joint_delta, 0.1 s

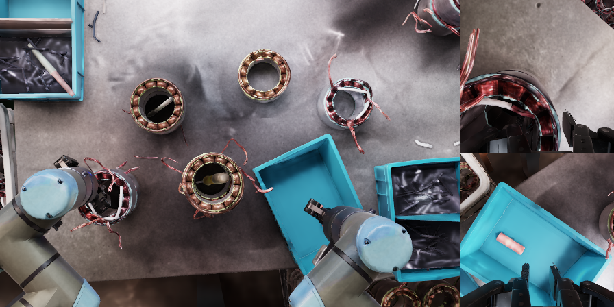R joints 46 -93 110 -107 -90 -11, 419 -525 207, 0 0 -100, 53 85 0, 26. L joints 42 -72 99 -118 -91 1, 487 -33 120, 0 0 -100, 74 67 0, 46. Camera 560 -254 1158, -1 -8 -100, 0 -100 8

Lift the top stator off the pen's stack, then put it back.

R500500500500500500501 L501500498502500501499
